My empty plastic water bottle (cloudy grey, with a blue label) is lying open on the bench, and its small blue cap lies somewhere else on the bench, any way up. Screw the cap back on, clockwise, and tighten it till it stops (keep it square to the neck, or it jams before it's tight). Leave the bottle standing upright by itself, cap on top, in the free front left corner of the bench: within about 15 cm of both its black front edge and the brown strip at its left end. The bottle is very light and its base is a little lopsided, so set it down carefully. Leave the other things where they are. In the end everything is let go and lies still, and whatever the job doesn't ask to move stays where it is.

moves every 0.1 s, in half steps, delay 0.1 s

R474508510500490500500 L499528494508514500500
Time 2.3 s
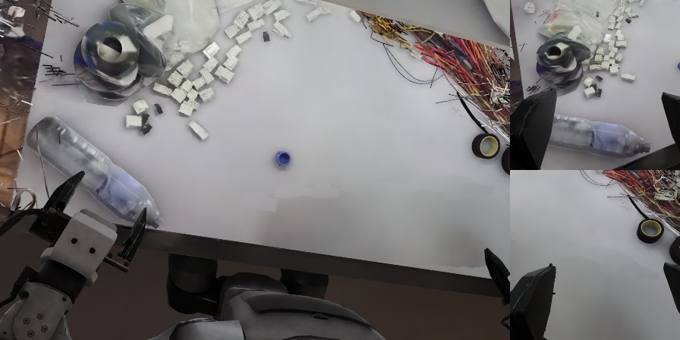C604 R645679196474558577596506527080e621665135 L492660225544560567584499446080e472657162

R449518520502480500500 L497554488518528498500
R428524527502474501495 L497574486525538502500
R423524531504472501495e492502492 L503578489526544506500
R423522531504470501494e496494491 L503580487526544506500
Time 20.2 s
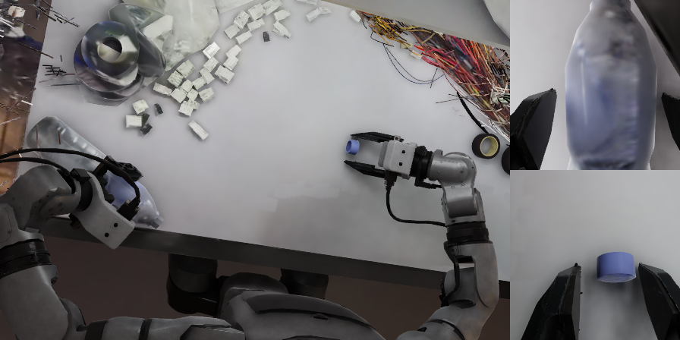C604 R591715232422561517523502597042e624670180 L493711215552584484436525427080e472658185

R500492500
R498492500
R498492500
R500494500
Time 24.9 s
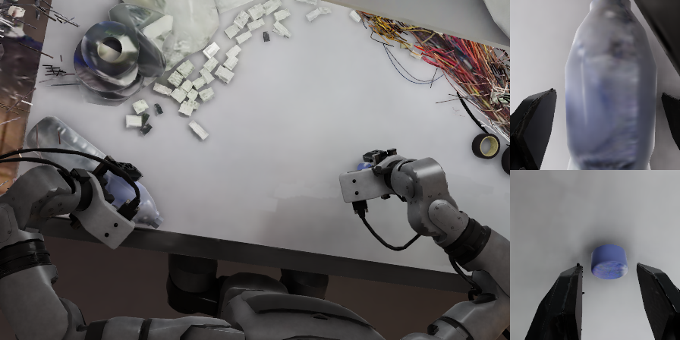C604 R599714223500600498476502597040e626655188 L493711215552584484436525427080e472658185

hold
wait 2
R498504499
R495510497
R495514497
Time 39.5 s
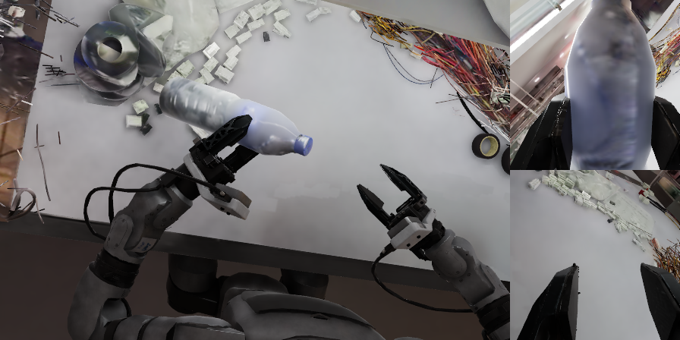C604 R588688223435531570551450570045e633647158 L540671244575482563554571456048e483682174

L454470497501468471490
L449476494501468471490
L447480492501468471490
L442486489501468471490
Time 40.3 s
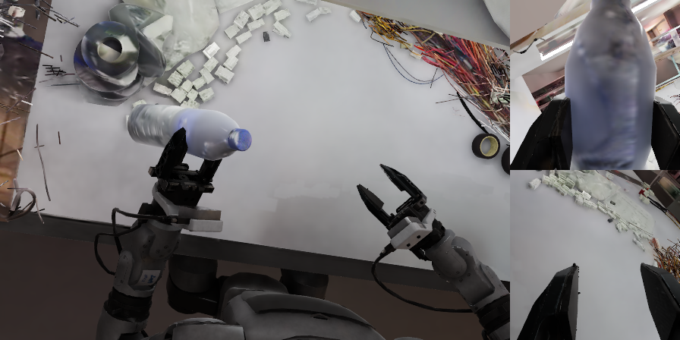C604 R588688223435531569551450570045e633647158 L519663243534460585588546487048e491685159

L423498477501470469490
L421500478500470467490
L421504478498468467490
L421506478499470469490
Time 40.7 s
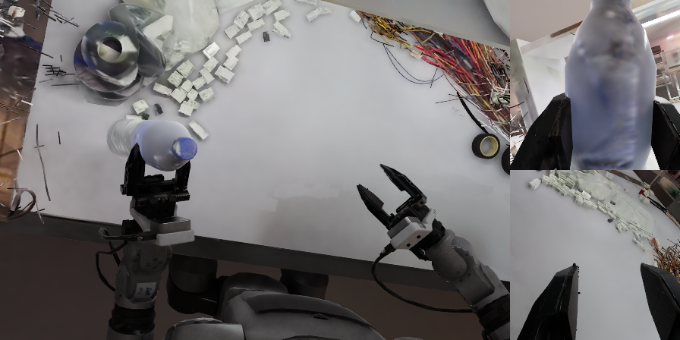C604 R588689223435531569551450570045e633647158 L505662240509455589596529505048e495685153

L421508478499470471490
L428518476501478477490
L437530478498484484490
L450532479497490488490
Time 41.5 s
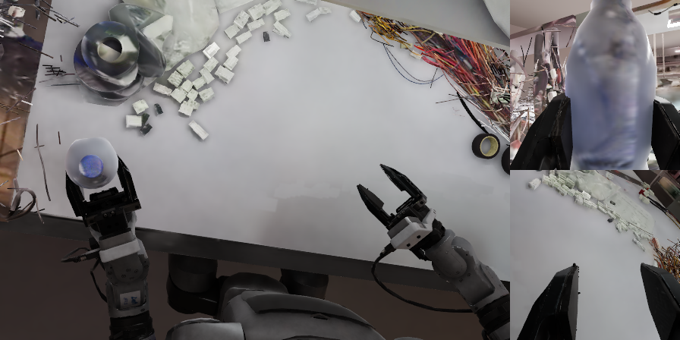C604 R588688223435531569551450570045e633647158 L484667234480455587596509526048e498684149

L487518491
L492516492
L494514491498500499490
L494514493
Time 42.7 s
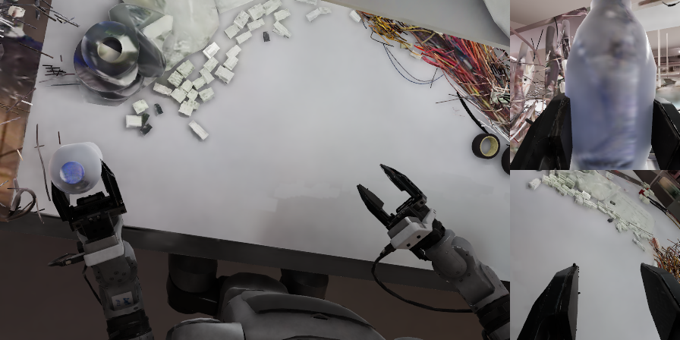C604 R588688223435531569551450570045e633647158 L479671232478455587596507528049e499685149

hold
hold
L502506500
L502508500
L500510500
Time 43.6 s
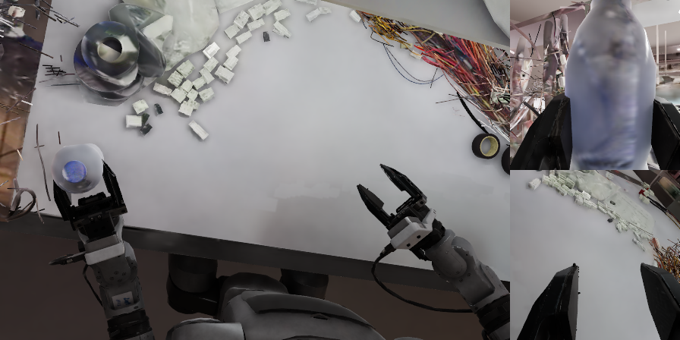C604 R588688223435531569551450570045e633647158 L480673232479456587596507527049e499685150

L500512500
L500510500
L502510500
L502510500
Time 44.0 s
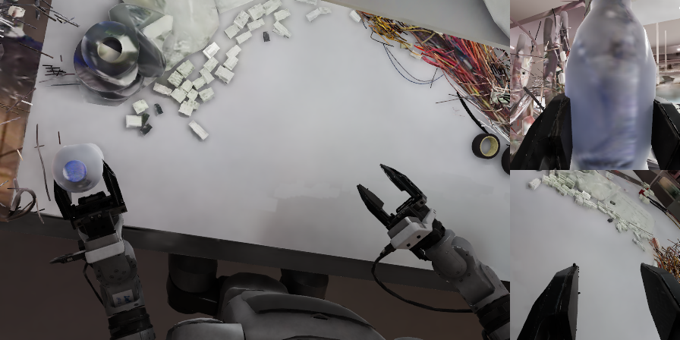C604 R588688223435531569551450570045e633647158 L480675232479456587596507527049e499686150

L502512501
L500516502
L500520502
L500500500500500500490
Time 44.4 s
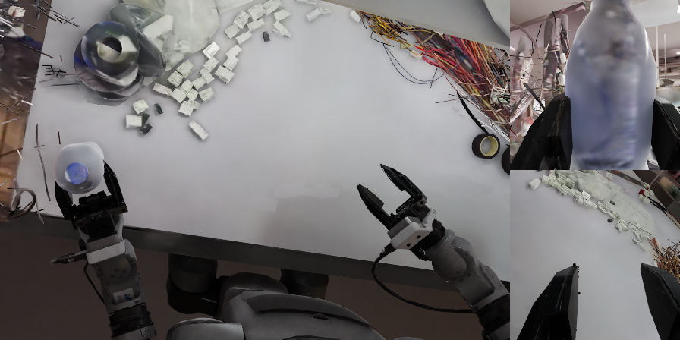C604 R588688223435531569551450570045e633647158 L480675232479454586596507527048e500686151

L500500500
hold
hold
hold
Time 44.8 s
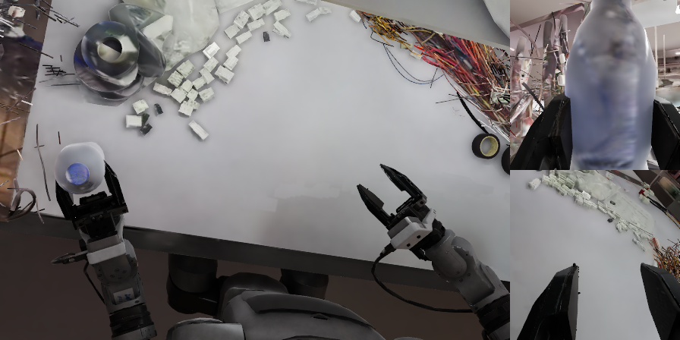C604 R588688223435531569551450570045e633647158 L480675232480454586596507526048e500686151

L498502500500500500532
L498502500500500500532
L498502500500500500527
L500498500502500500508
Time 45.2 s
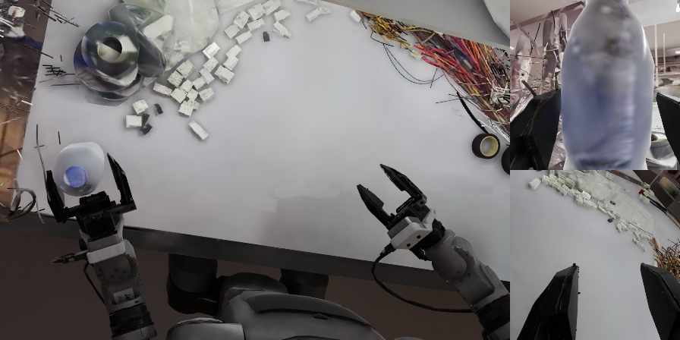C604 R588688223435531569551450570045e633647158 L480675232480454587596508526075e500686151

hold
hold
hold
hold
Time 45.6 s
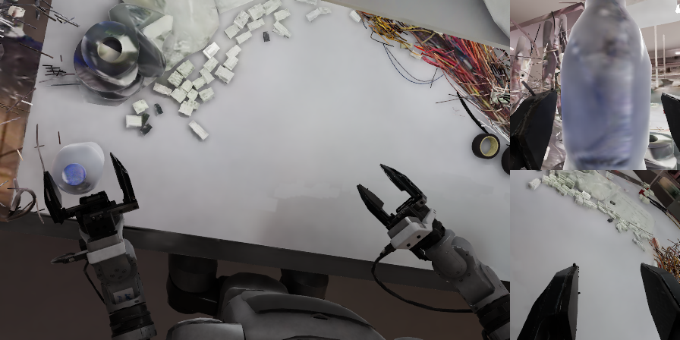C604 R588688223435531569551450570045e633647158 L480675232480454586596508526079e500687151

hold
hold
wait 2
L496500493
L495500487
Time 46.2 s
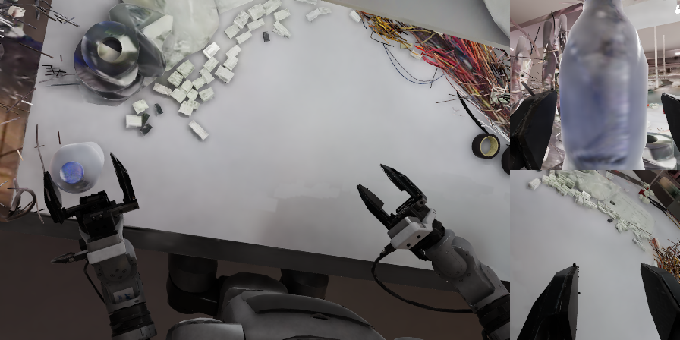C604 R588688223435531569551450570045e633647158 L480675232480453586596508526079e500686151

L498502466
L503502452
L509500444
L515496451
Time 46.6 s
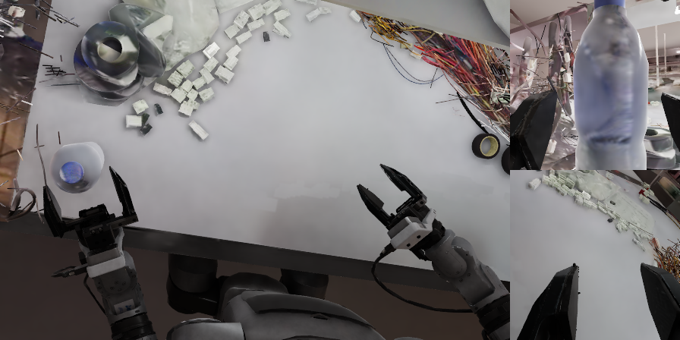C604 R588688223435531569551450570045e633647158 L480676226480454587596508527079e501684147

L513496460
L508498475
L506498480
L506500480
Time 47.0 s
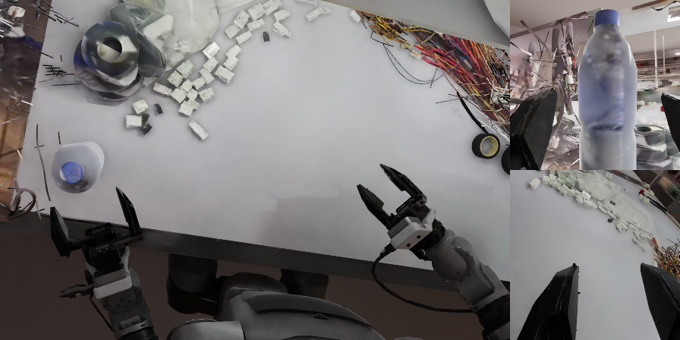C604 R588688223435531569551450570045e633647158 L482675220480453586596508526079e504682143

L505502478
L504500481
L504502483
L502502483
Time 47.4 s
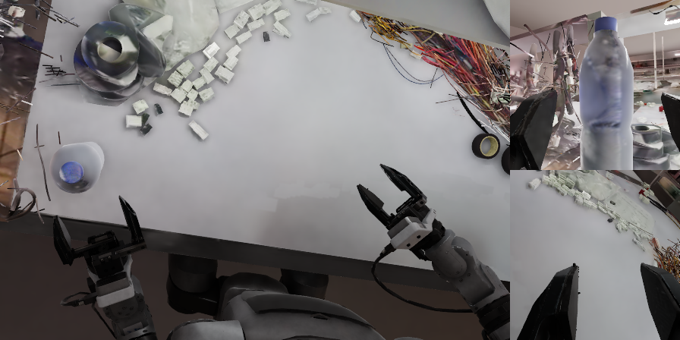C604 R588688223435531569551450570045e633647158 L483675217480453586596508526079e504681141

L502502483
L501504485
L502504489
L501506494
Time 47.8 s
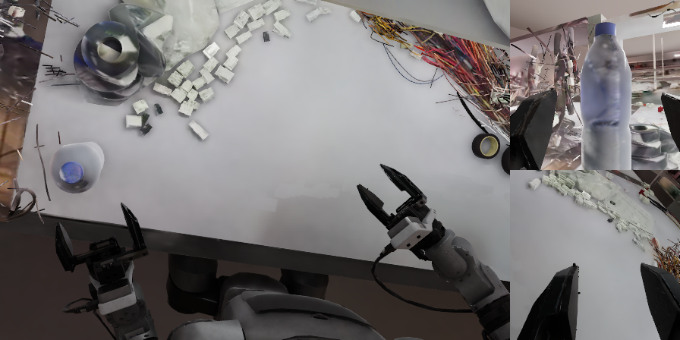C604 R588688223435531569551450570045e633647158 L483674215481452586596508526079e505680140

L499506496
L499506496
L499504496
L499504496
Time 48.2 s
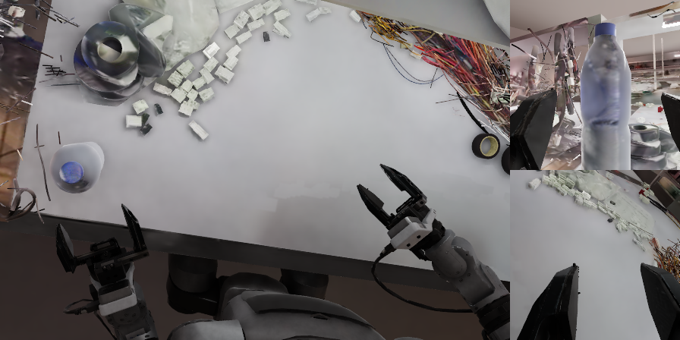C604 R588688223435531569551450570045e633647158 L483675214480452586596508526079e505679140

L498504499
L500502498
hold
hold
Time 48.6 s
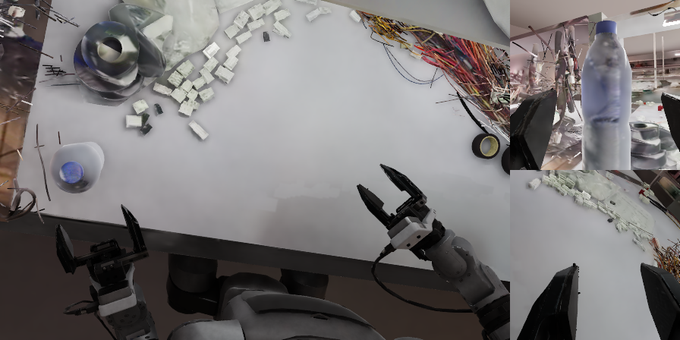C604 R588688223435531569551450570045e633647158 L483675214480453586596507526079e505679140

hold
hold
hold
hold
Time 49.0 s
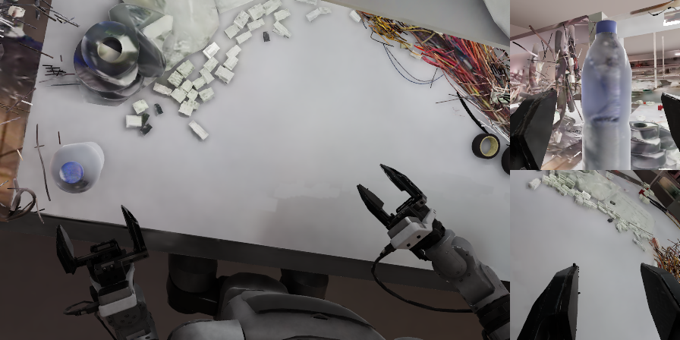C604 R588688223435531569551450570045e633647158 L483675214480453586596507526079e505679140

hold
hold
hold
hold
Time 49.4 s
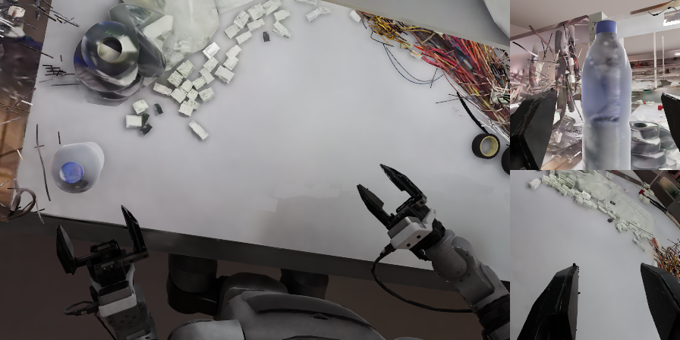C604 R588688223435531569551450570045e633647158 L483675214480453586596507526079e505679140

hold
hold
hold
hold
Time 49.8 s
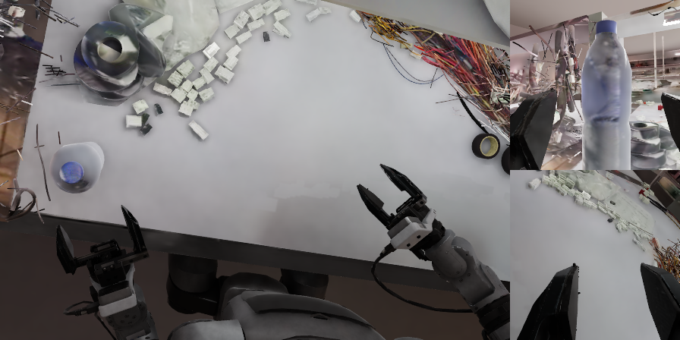C604 R588688223435531569551450570045e633647158 L483675214480453586596507526079e505679140

done
